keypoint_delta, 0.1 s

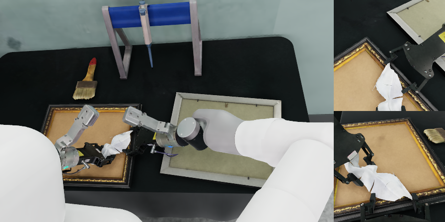R -232 833 401, -83 52 23, 27 0 96, 69. L -305 821 356, 39 82 41, 73 0 -69, 40. Camera 875, -12 85 51, 99 14 0

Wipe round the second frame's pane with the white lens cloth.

R501505497504503504501504495 L503498534497499509506498499
